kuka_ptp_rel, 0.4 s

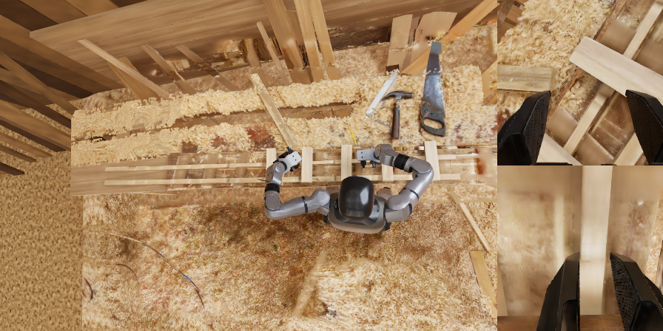R joints -65 -39 78 -4 24 49 42, 221 -50 10, -10 25 -96, 99 11 -7, 21. L joints -77 128 -105 -20 -50 -2 -36, 192 283 143, 44 -30 -84, -78 -60 -19, 58. Camera 5 4 1690, 9 30 -95, 10 -95 -30

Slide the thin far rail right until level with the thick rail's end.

R: PTP_REL {A1 0.61, A2 -1.94, A3 0.05, A4 -0.29, A5 -0.65, A6 -1.67, A7 0.66}
R: GRIP(5.9)
L: GRIP(58.0)
